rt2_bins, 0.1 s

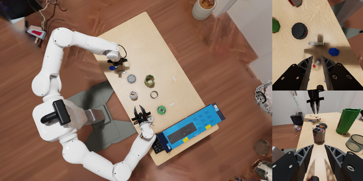R 423 -119 69, 7 86 -51, 100 -9 0, 36. L 438 247 82, 5 -14 -99, -91 40 -10, 24. Camera 388 -162 1407, 6 12 -99, 90 -43 0

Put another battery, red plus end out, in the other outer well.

0 128 128 128 128 128 128 149 128 137 127 137 125 124 181
